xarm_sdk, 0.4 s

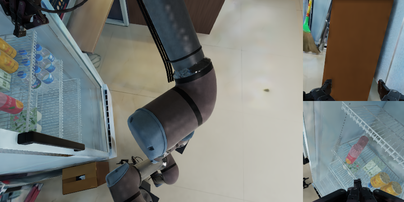R 523 -106 1285, 28 60 -75, 94 -2 34, 0. L 268 198 143, 79 58 -19, 61 -78 16, 88. Camera 50 -8 1630, 18 -30 -94, -86 -51 0
right.set_servo_cartesian([523.1, -106.5, 1285.0, 155.6, -34.6, 103.2])
right.set_gripper_position(2)
left.set_servo_cartesian([267.6, 197.8, 142.9, 140.0, -76.0, 77.1])
left.set_gripper_position(850)

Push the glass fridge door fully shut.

right.set_servo_cartesian([526.7, -103.8, 1285.6, 155.5, -34.7, 103.2])
right.set_gripper_position(4)
left.set_servo_cartesian([267.7, 197.7, 142.8, 139.9, -76.0, 77.2])
